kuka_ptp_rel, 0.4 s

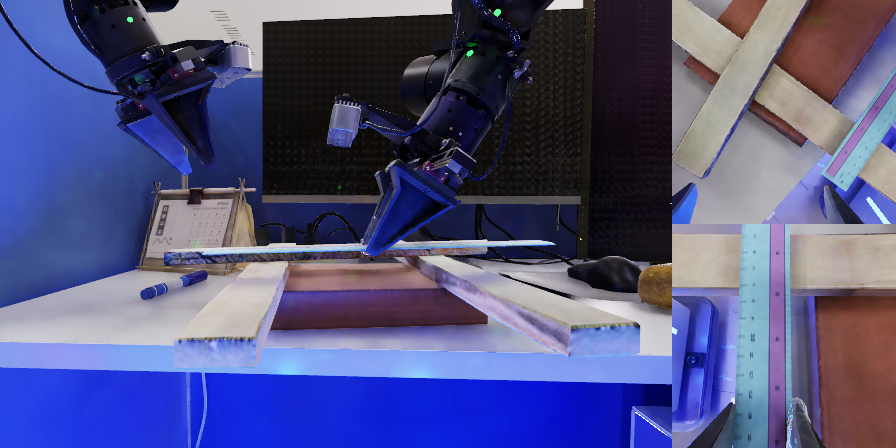R joints 25 106 81 -50 -32 -65, 325 -56 93, -4 57 -82, 100 6 -1, 28. L joints -19 95 83 -50 15 27, 371 126 172, 30 -40 -87, -77 -63 2, 68. Camera -24 -12 125, 100 -2 -5, -2 -100 0

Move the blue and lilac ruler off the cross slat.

R: PTP_REL {A1 -0.03, A2 0.94, A3 -2.31, A4 3.28, A5 -0.01, A6 -0.01}
R: GRIP(0.0)
L: PTP_REL {A1 -1.19, A2 12.15, A3 11.22, A4 -1.63, A5 3.86, A6 8.81}
L: GRIP(63.4)
